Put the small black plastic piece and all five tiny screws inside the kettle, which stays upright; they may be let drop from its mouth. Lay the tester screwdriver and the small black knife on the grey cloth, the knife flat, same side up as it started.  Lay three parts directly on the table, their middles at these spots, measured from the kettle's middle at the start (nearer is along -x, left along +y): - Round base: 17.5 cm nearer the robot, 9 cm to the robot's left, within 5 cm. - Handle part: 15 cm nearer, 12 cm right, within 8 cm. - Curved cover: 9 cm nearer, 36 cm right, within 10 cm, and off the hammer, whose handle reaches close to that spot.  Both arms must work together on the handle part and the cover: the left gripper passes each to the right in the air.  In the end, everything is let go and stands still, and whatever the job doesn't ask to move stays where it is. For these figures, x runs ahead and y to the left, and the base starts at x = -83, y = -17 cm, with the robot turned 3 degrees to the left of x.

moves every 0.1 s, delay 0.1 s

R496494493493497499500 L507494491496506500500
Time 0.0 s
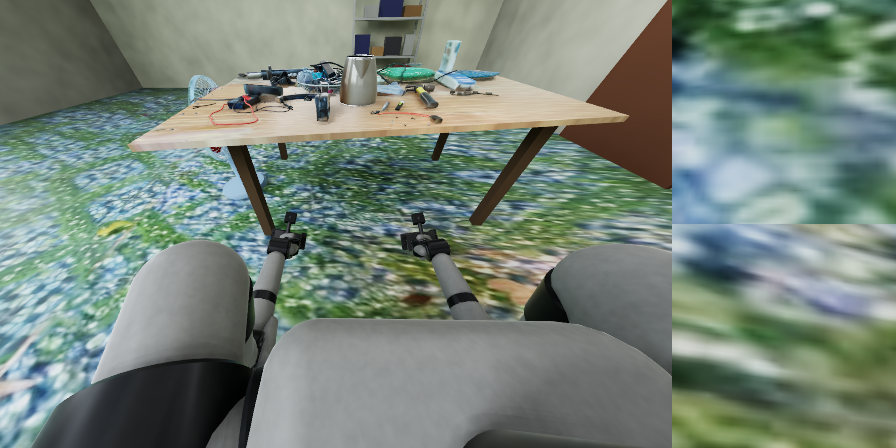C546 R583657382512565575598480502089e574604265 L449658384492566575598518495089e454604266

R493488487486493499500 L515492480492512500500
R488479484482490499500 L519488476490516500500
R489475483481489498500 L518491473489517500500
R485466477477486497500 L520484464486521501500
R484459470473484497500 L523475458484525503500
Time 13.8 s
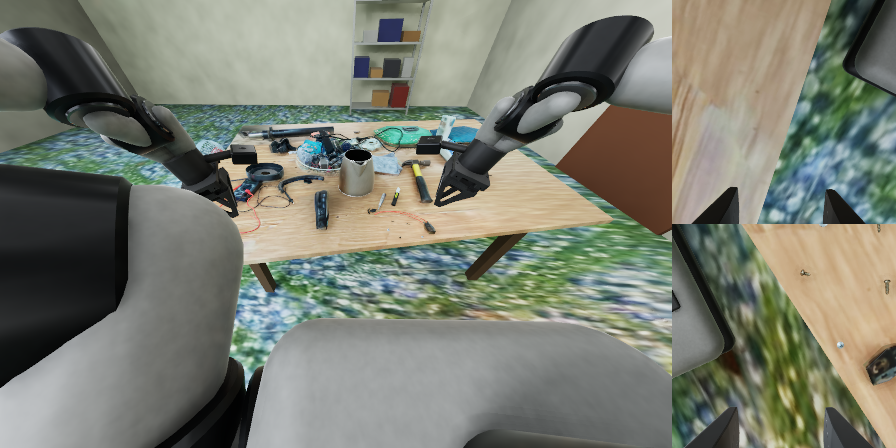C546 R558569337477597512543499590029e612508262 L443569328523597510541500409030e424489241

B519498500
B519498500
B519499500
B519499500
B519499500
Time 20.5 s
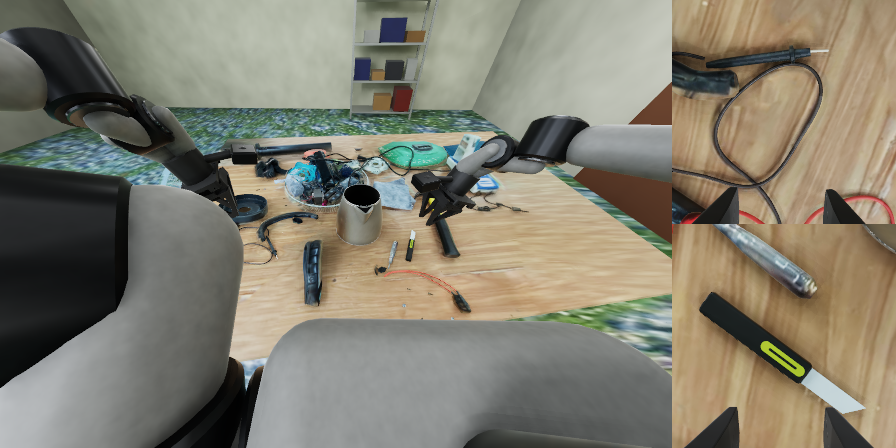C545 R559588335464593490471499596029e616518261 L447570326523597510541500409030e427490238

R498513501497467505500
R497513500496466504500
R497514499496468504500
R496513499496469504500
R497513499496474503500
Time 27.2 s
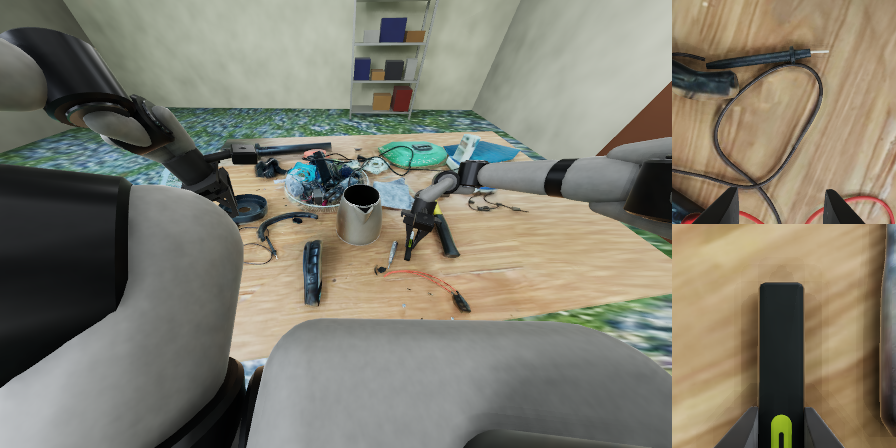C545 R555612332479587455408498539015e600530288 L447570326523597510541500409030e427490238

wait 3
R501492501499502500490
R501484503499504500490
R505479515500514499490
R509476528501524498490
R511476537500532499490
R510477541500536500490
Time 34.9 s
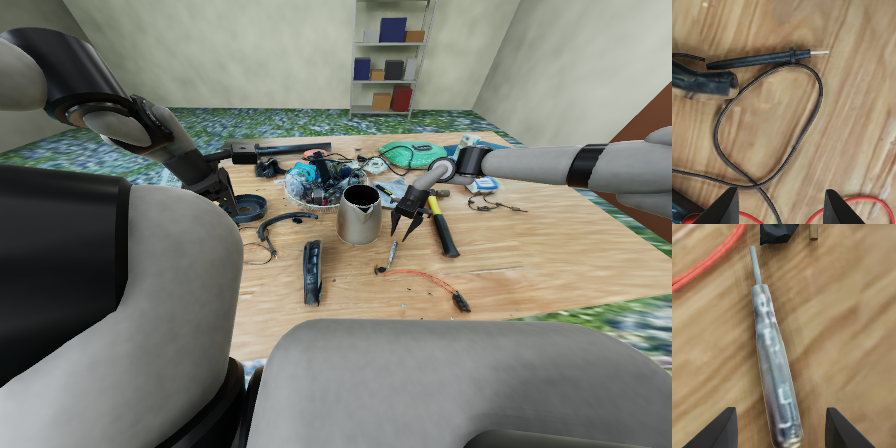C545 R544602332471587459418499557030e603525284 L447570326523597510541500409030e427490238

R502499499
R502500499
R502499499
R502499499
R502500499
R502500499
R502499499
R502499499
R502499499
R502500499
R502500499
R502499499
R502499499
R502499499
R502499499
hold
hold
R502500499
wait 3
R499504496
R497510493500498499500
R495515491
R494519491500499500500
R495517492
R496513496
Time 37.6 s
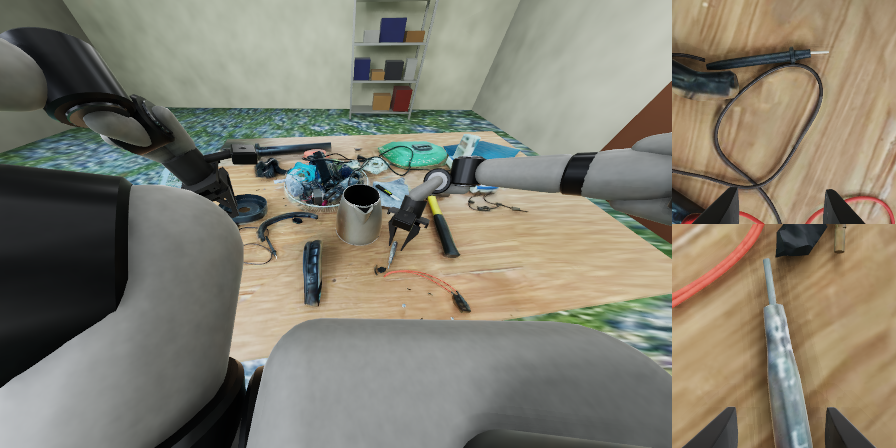C545 R543608328474587459415500553030e603526284 L447570326523597510541500409030e427490238

R497508499
R497506499
R498503500499501500469
R499501501499501500469
R499500501500501500483
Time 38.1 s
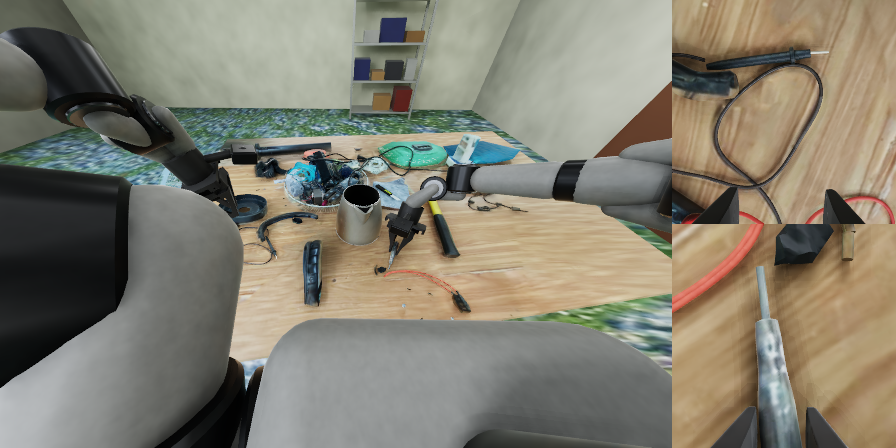C545 R542612327473587458415499553015e603528285 L447570326523597510541500409030e427490238

R499500501500501500487
R500500501500501500487
R501500501500501500487
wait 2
R501492503500503500490
R503484506500505500490
R511481519500516500490
R519480531501525499490
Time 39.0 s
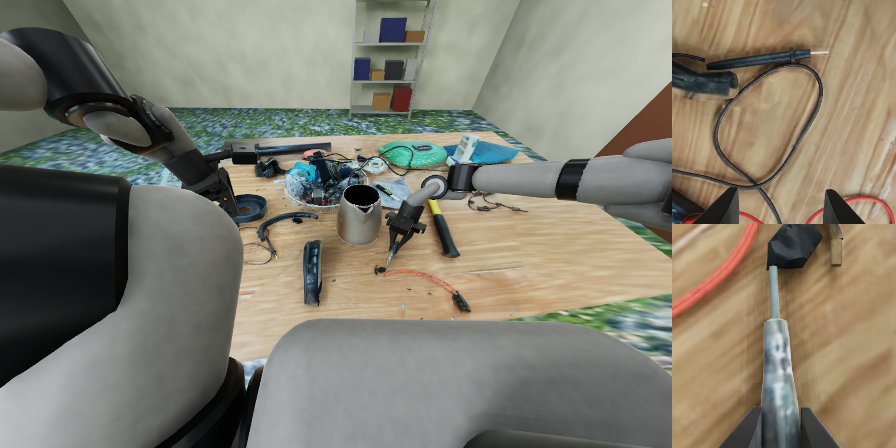C545 R542610327471586459418500557013e603527284 L447570326523597510541500409030e427490238

R525483540501533499490
R528484547502537500490
R527486549501538500490
R525487548501538500490
R519487549502537500490
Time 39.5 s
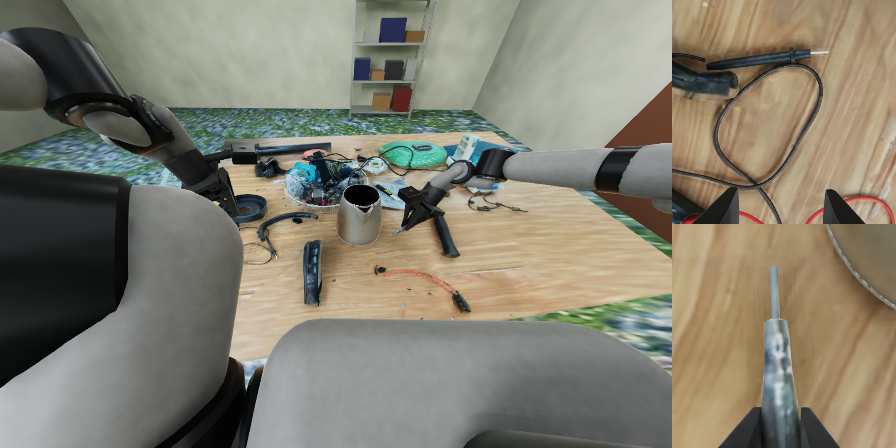C545 R554604346453586481463501593013e606523280 L447570326523597510541500409030e427490238

R517486549502537499490
R512486551501538500490
R504485552501537500490e493505513
R497487552501536500490e488509519
R494491550501536501490
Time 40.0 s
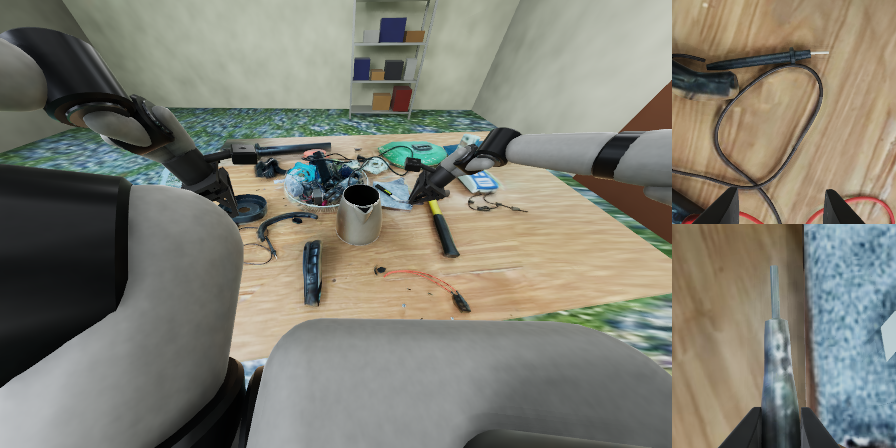C545 R562598372453587516531499595013e604523283 L447570326523597510541500409030e427490238

R493500544499534501490
R492501543499532501490
R491505537500526501490
R490512530500521501490
R493522516498514501490
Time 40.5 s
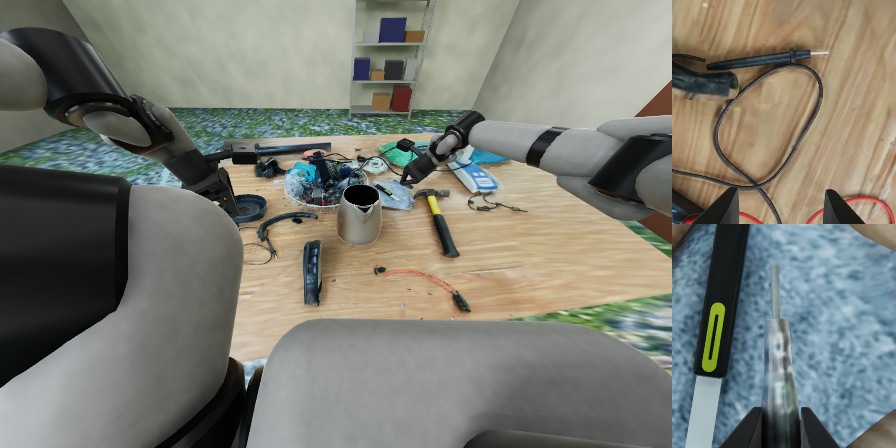C545 R562598395469586540576498564013e593530295 L447570326523597510541500409030e427490238

R495525508498508501490
R497519502499503501490
R499511501
R500502502
R500499502
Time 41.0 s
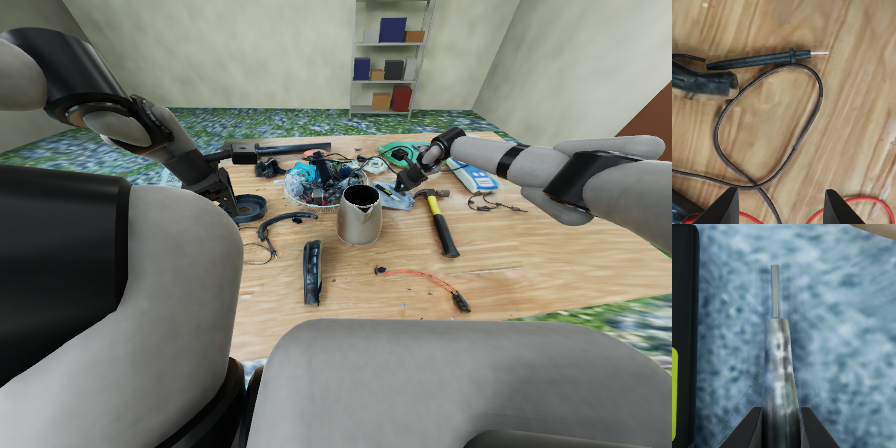C545 R560607397471587541582501557013e588536299 L447570326523597510541500409030e427490238

R500499502
R500499502
R500498501
R500498501
R501499501
R501499501
R501498501
R500498501
R500498501
R500498501
R501498501
R501498501
R501498501
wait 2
R500499501500501500517
R500499501500501500517
R500499500500500500515
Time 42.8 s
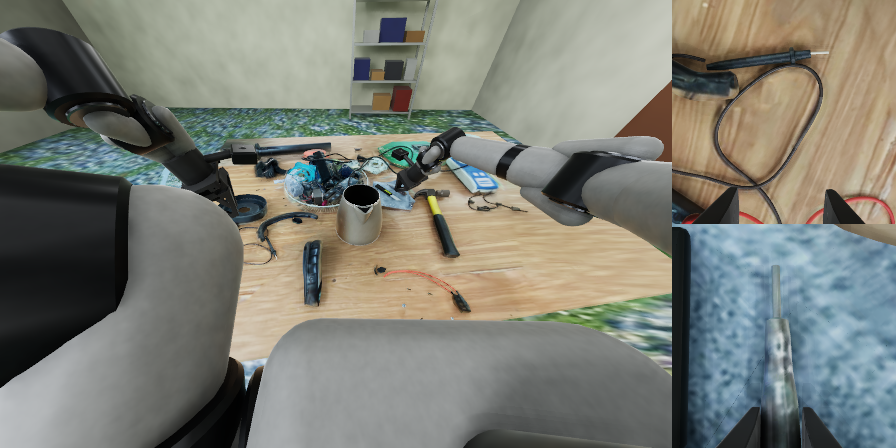C545 R561607398472587542583500556020e588536299 L447570326523597510541500409030e427490238

hold
hold
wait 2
R501491497
R503483494
R505476486499499499500
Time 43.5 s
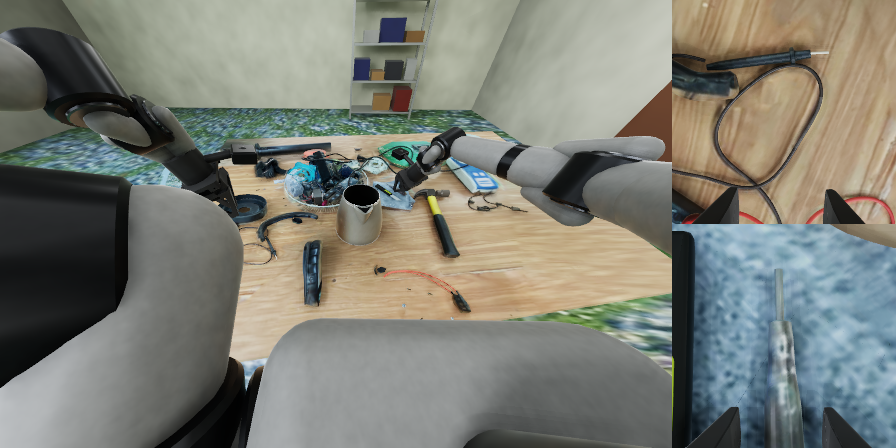C545 R560606397471586542583501556028e589535298 L447570326523597510541500409030e427490238

R509473479498498497500
R506477464496495496500
R505482453495492494500
R503490441493489492487
R503492435493489492487
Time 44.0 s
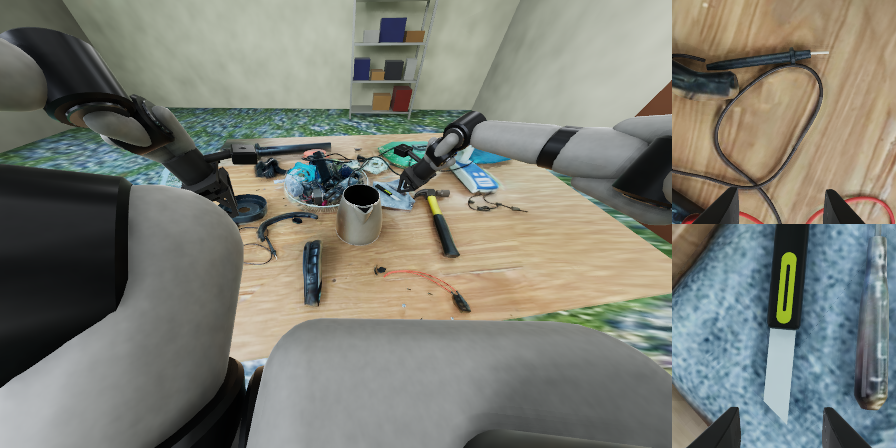C545 R559598380471590533576501565026e598527290 L447570326523597510541500409030e427490238

R499496432493488492493e523481471
R500498433493488491500e519484473
R500502432493487490500
R500505431494487489500
R497502434495487489500
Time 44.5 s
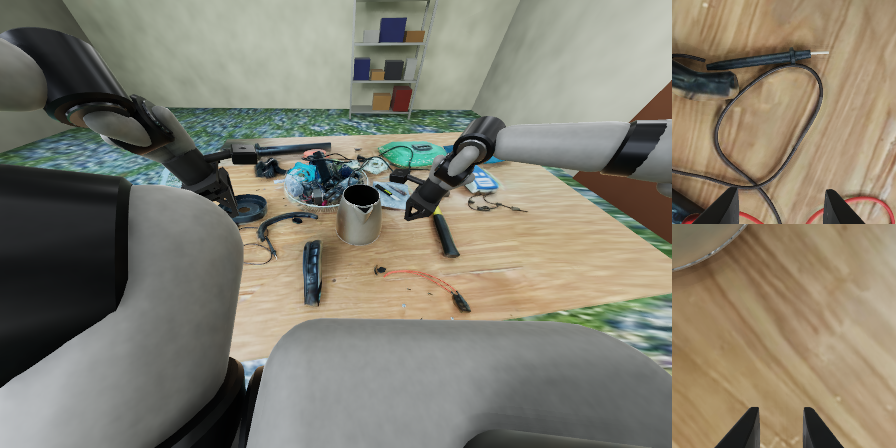C545 R554599345478596514558502581015e607518277 L447570326523597510541500409030e427490238

R497502436496487489500
R497504436496487489500
R497505435497487489500e504496489
R496506443498488490500e501498496
R496509450497489491500
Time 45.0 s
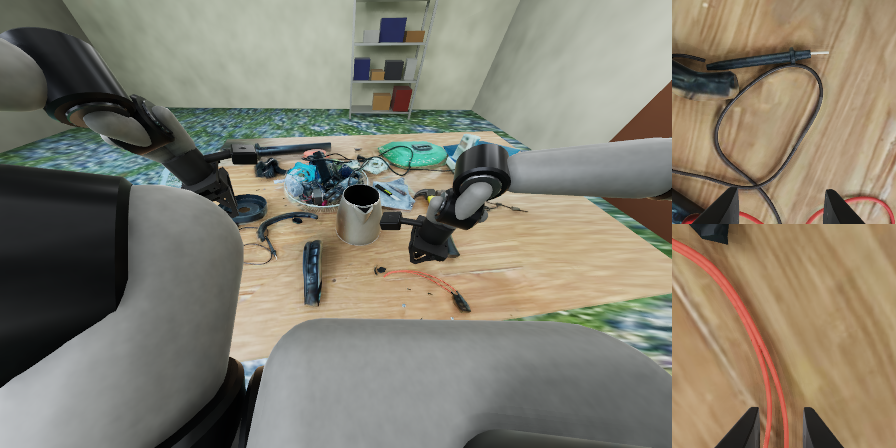C545 R550602311493600503537500593015e609514270 L447570326523597510541500409030e427490238

R499512469498494493500
R495510487500496497500
R498507494e493496506
R500503496e495493502
R500497502
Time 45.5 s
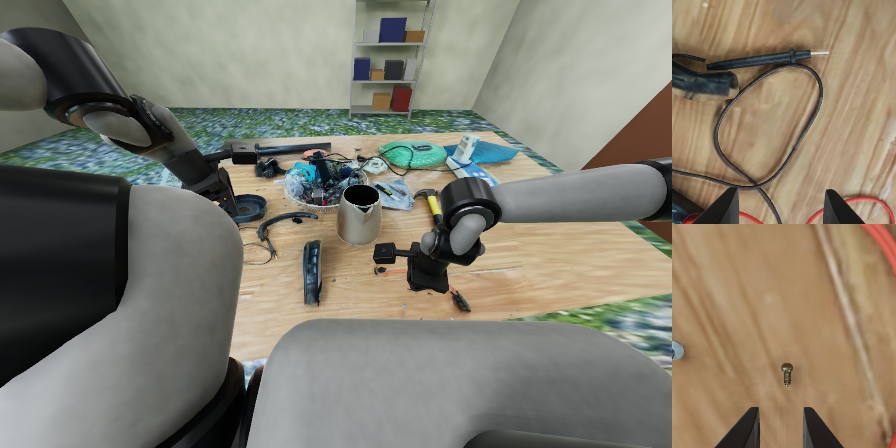C545 R548608299500600499529501596015e608516272 L447570326523597510541500409030e427490238

R499496503
R500497502
R500497502
R500497502
R500497502
R500497502
R500498501
hold
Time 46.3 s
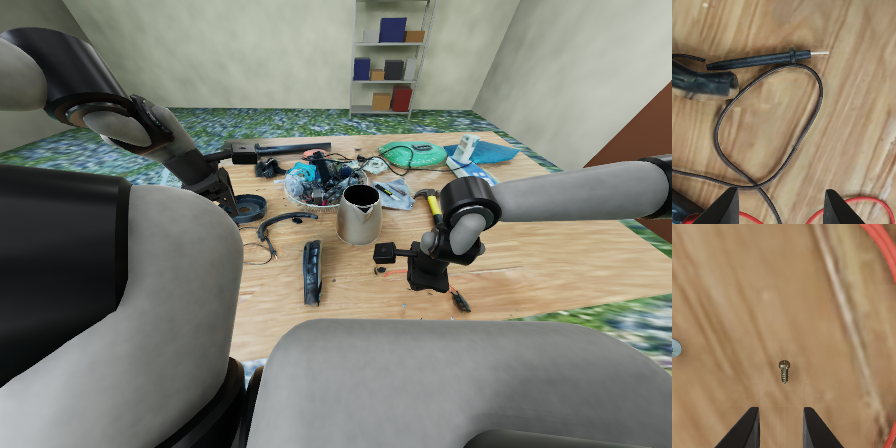C545 R548608300500600500529500596015e607515272 L447570326523597510541500409030e427490238

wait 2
R498504501
R496509501
R496510500
R497509498e494498505
R500508497e494494503
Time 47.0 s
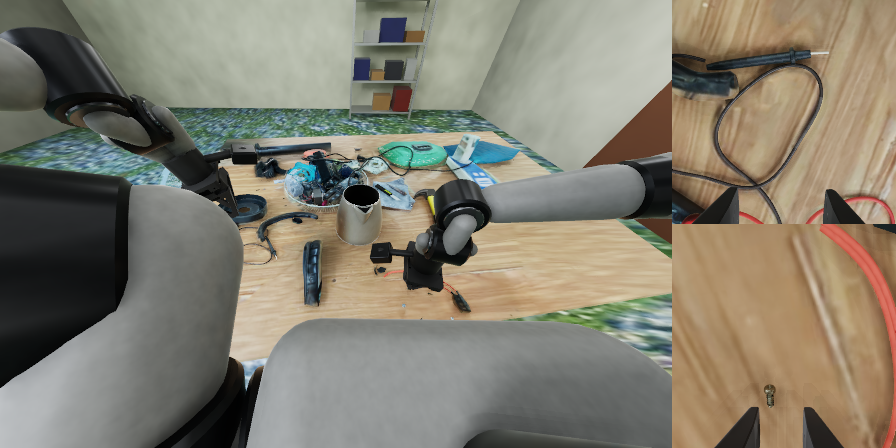C545 R547610301500600501529499596015e606516275 L447570326523597510541500409030e427490238

R501505499
R500503500
R501505498
R501505498
R501505498
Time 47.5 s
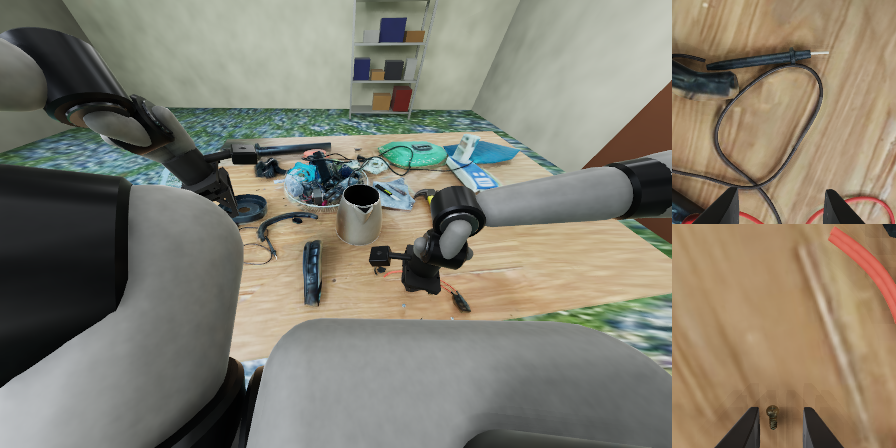C545 R547612301500600501529499596015e605516276 L447570326523597510541500409030e427490238

R500504497500500500484e496495501
R501503497499500500484e496494501
R502501500500500499495
R503501501
R502501500
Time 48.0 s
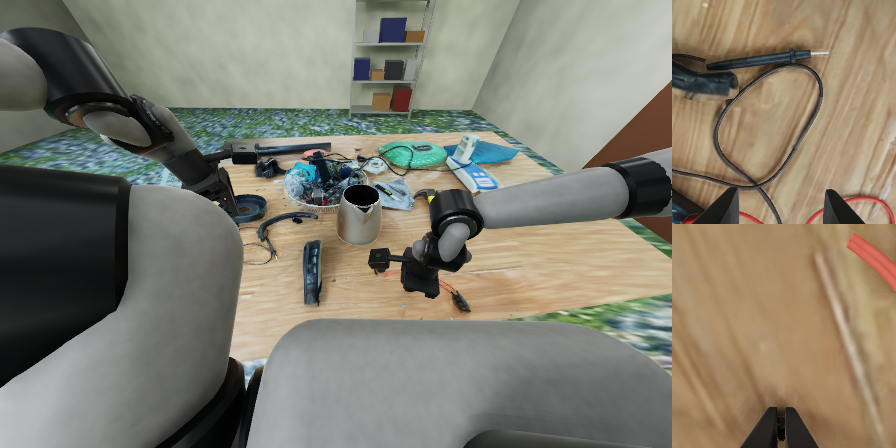C545 R546613300500600500529500596002e604515276 L447570326523597510541500409030e427490238

R502501501
R502501500
R502501501
R501492503
R501483505
R494470518501498500497
R487463529500497501497
R482460541501496501497
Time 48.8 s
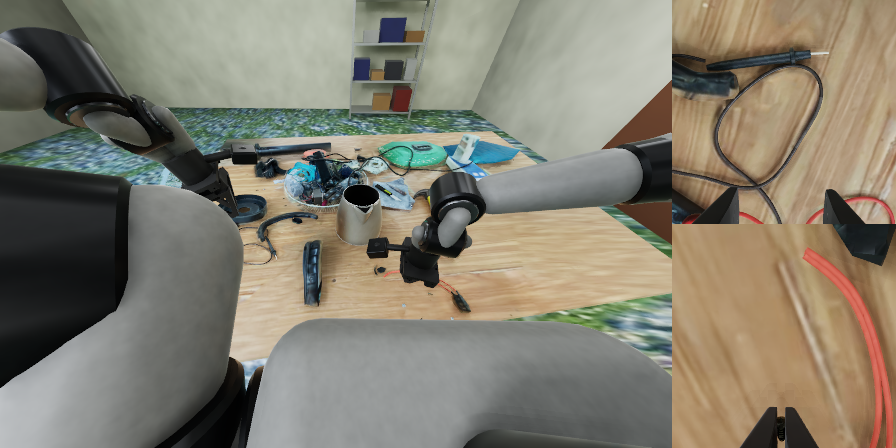C545 R544606305499600500528501596002e602511276 L447570326523597510541500409030e427490238

R481461546501495500497
R480464542500492501497
R481467539500490502497
R481468539501487503497
R479466541501484504497
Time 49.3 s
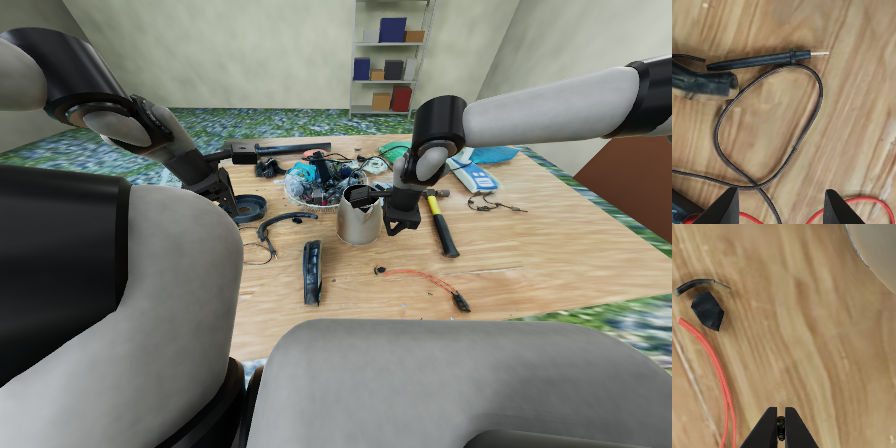C545 R536589325496600500517501598002e595504279 L447570326523597510541500409030e427490238

R478466541500481506497
R479468541500480506497
R483484536500482505497
R484498530499483505497
R490514515497489503497
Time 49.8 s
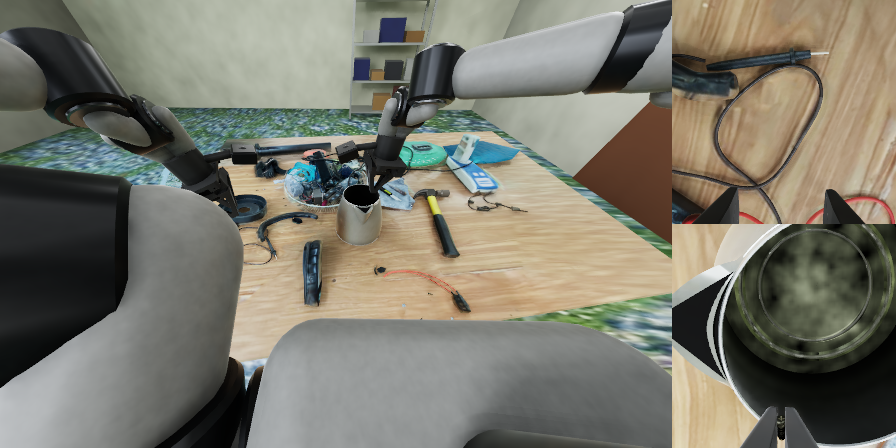C545 R525573349485599499482498598002e588501283 L447570326523597510541500409030e427490238

R497522504497496501497e502517513
R499515498e503511507
R499507497
R501502498
R501501499
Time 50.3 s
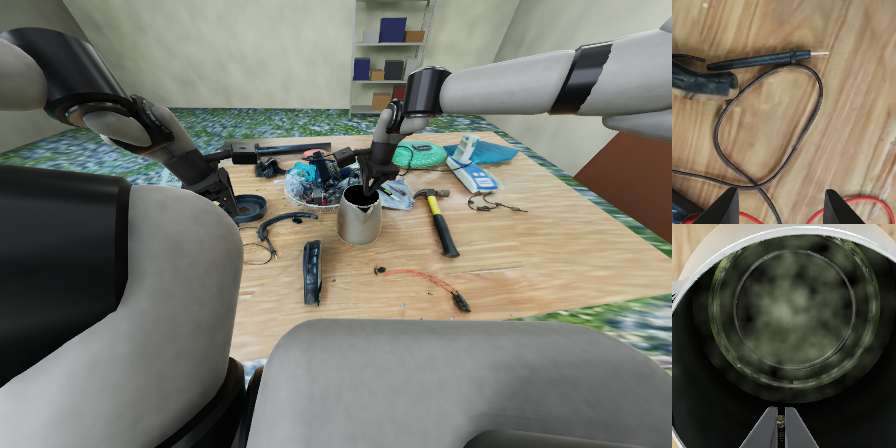C545 R523579352482598496476500597002e587506287 L447570326523597510541500409030e427490238

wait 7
R500500499500500499514
R501500499500500499513
R500499499500500500510
hold
hold
R502499501
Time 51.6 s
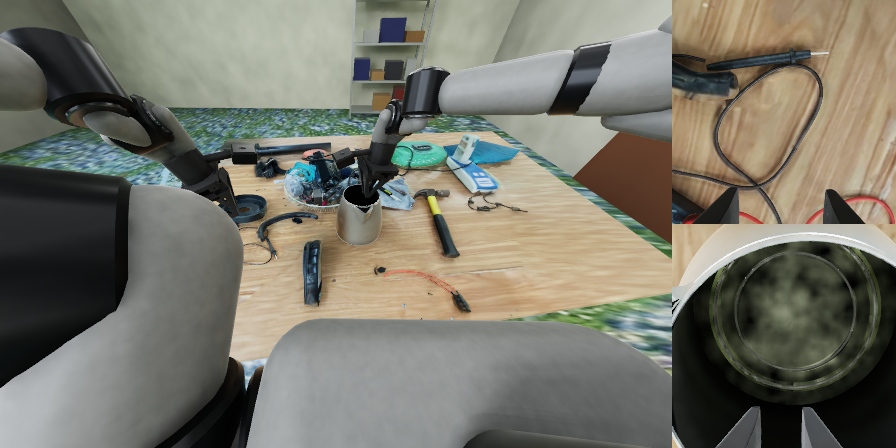C545 R523579351483598496476500597014e587506287 L447570326523597510541500409030e427490238

R502491498
R502483496
R510484480501501498500
R516487467502501497500
R522501454502501496505
